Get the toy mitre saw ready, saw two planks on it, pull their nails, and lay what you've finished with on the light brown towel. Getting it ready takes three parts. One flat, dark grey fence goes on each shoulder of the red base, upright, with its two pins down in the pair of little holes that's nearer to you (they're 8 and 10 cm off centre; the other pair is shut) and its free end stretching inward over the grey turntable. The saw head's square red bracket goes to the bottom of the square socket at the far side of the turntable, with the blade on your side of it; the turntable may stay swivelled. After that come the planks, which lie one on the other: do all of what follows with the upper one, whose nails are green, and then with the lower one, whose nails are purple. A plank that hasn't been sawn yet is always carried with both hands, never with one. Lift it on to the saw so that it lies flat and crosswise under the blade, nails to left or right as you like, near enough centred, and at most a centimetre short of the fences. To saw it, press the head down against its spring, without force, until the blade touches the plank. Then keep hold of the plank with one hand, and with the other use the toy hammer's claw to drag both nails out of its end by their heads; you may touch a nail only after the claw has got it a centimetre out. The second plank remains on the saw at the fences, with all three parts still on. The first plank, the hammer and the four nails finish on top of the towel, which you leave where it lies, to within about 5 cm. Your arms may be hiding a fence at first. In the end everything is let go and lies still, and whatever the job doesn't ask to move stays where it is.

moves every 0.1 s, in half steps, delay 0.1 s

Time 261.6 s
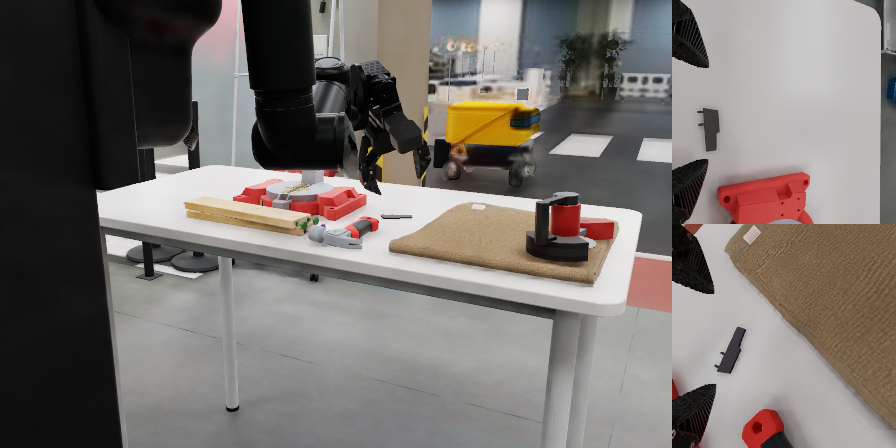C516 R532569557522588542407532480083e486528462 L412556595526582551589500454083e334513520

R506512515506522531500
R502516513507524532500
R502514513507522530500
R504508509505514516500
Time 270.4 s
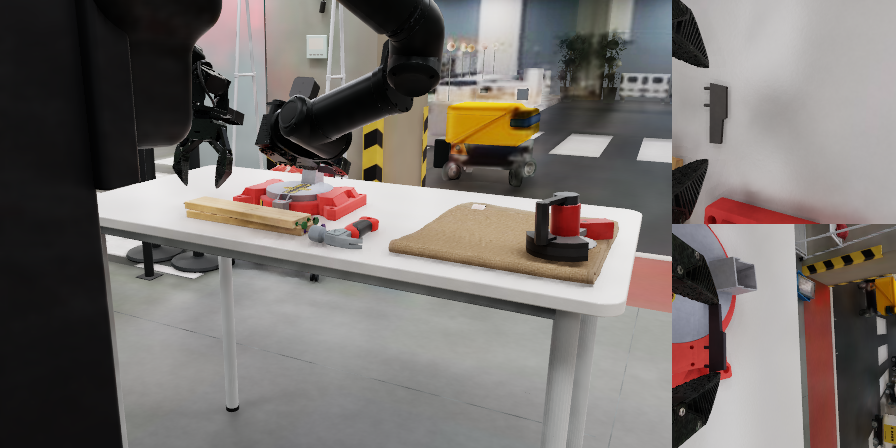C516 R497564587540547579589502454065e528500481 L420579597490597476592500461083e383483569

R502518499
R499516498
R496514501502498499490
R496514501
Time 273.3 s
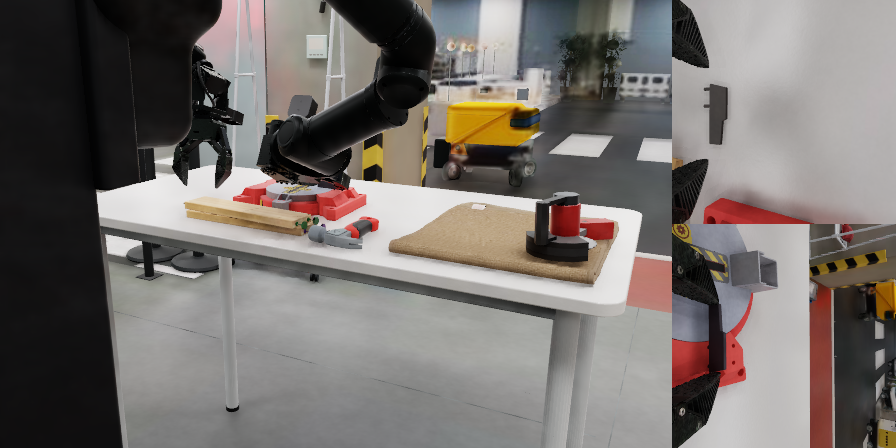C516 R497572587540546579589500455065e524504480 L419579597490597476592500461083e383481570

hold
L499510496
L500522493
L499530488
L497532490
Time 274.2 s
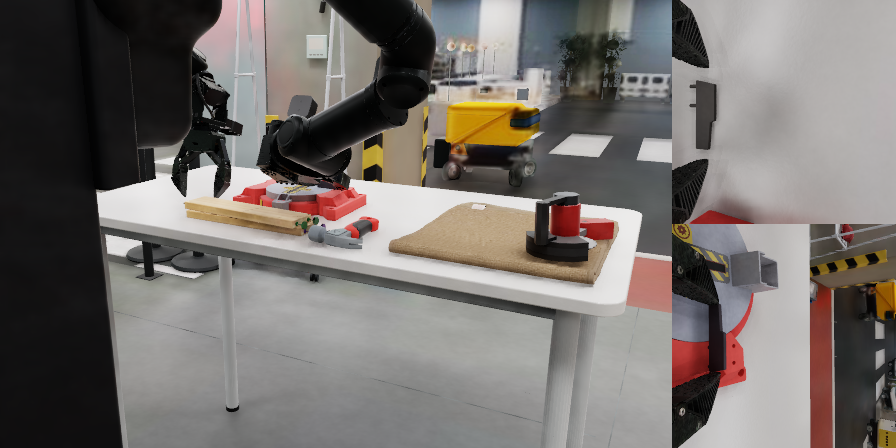C516 R497572587540546579589500455065e524504480 L419586596490597476592500461082e384484569

L500502497500500500486
L499502498500500500486
L499502498500500500486
L499502498500500500486
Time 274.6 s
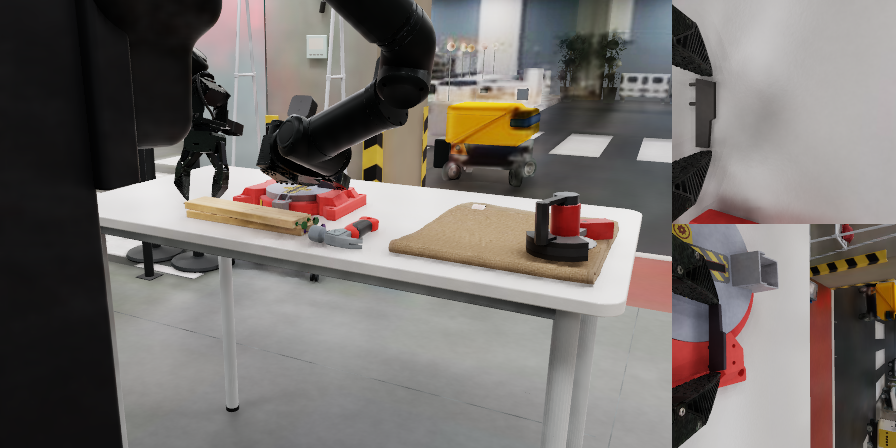C516 R497572587540546579589500455065e524504480 L419586595490597476592500460069e384484569

L499504498500500500486
L498506497498500501486
L498506497498500501486
L498506497500498500493
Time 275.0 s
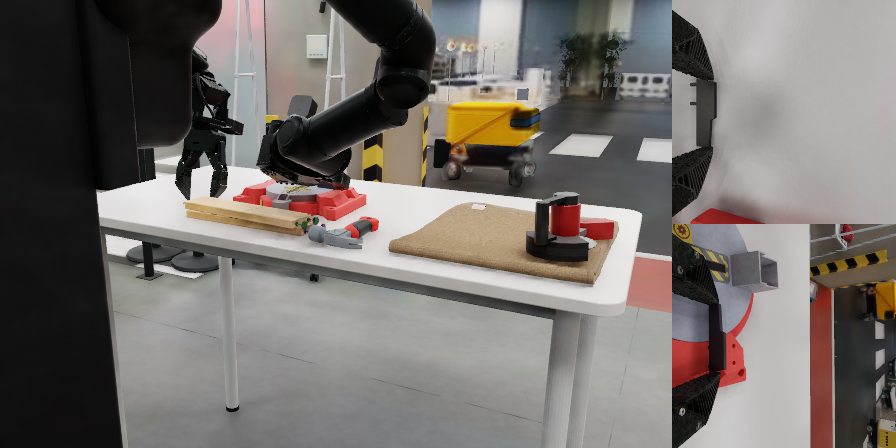C516 R497572587540546579589500455065e524504480 L419585596490597476592500460064e385484569

L499506496500498500493
L499492496500498500493
L499476496
L499466498
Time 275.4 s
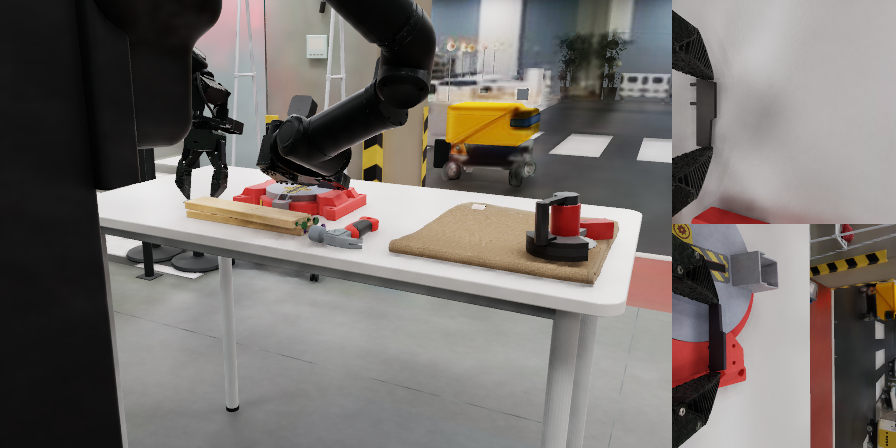C516 R497572587540546579589500455065e524504480 L419584595490597476592500461064e383483569

L501462502
L501476502
L500492500
hold
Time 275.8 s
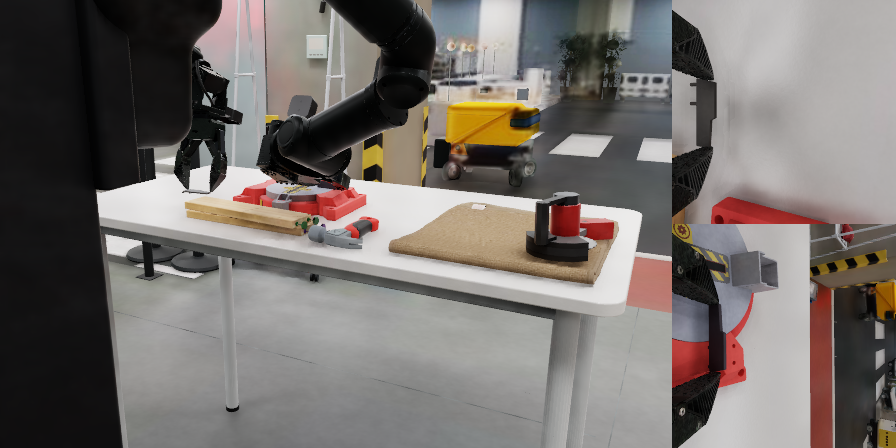C516 R497572587540546579589500455065e524504480 L419579595490597476592500461064e379481570

Le502492503
Le504492502
L497498502
hold
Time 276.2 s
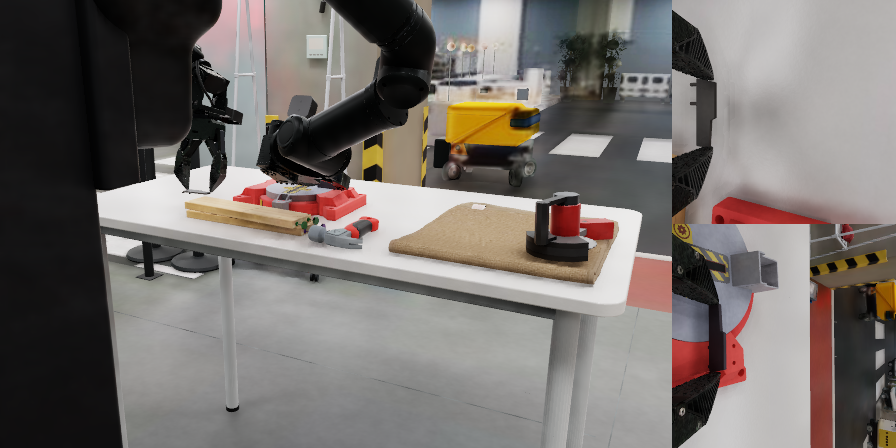C516 R497572587540546579589500455065e524504480 L419579595490597476592500460064e378480570

hold
hold
R500500500500500500514 L503476500503500498490
R500500500500500500513 L507452502508500497490
R492476486500500500510 L519448506522502489490
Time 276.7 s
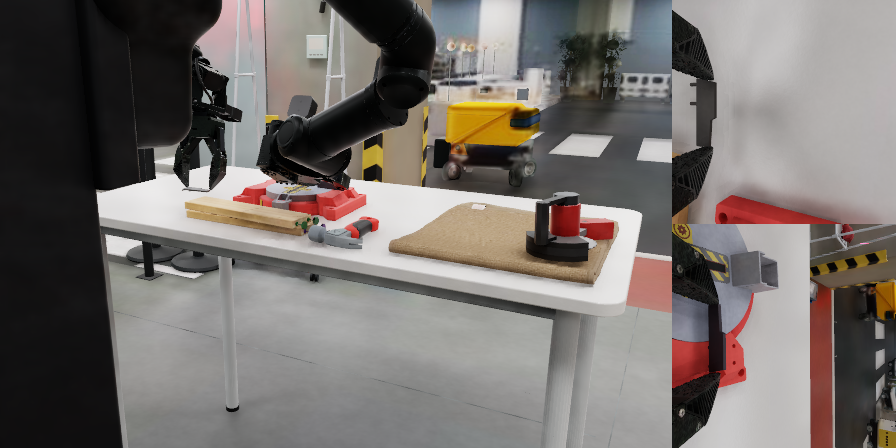C516 R497572587540546579589500455069e525504480 L419576595490597478592500461064e374479570

R486452471 L532458503531504484490
R495440464 L536462498534504482490
R510442463498500501500 L539464496533504480490
R533464458495502504500 L534474495528504484490
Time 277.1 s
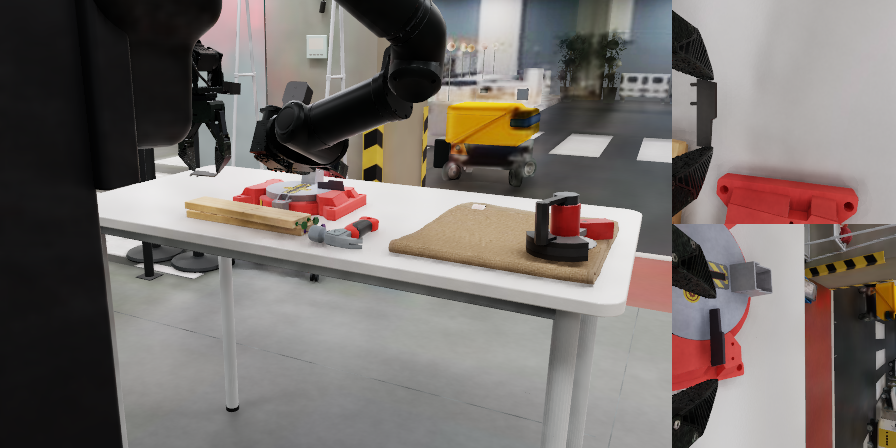C516 R495564581540547579589500455076e529501477 L424568598500600500592500461064e358475569

R549478456494504505500e541484445 L531482494523504488490
R563488453494506505500e541486437 L531486494522504489490
R540492470496504505500 L516492495512502493490
R539494468495504504500 L519494496511502492490
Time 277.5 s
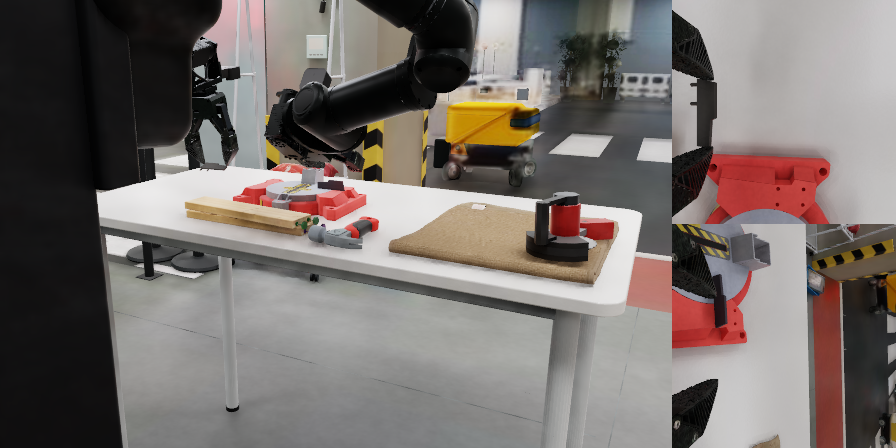C516 R504560572540552576588501453076e537497468 L430564598508598516591499459064e350474566

R547490460494504505500 L525496504518500491490
R563488453494506505500 L532494499520502490490
R542488473 L521498494512502493490
R541490472497504502500e518484457 L520498497514500492490e490518490
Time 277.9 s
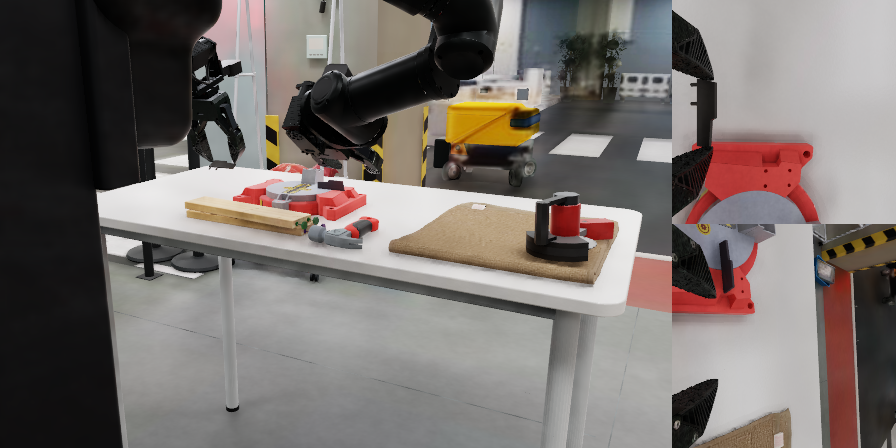C516 R512560564540556572587501450076e543492460 L435563599514595528591499458063e348476565

R548488461495504504500e521478444 L527500502520500490490
R563490451492506503500 L532502496519502488490
R540490470495504504500 L521502494510502493490
R540488470497504502500 L519502496512502493490
